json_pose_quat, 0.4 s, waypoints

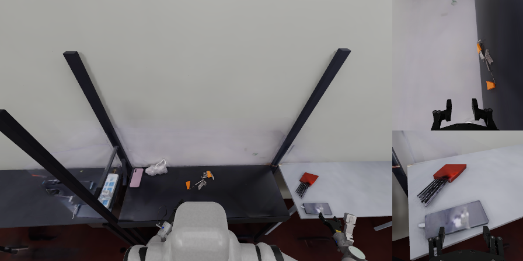R 246 -782 75, 85 -27 -46, -30 -95 1, 69. L 318 103 109, 87 -49 0, 0 0 -100, 37. Camera -83 18 1174, 69 0 -72, 0 -100 0
{"right": {"position": [0.246, -0.782, 0.075], "rotation": [0.082, 0.845, -0.129, 0.513], "gripper": 0.069}, "left": {"position": [0.318, 0.103, 0.109], "rotation": [0.356, -0.357, 0.611, -0.610], "gripper": 0.037}}

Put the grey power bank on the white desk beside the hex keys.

{"done": true}
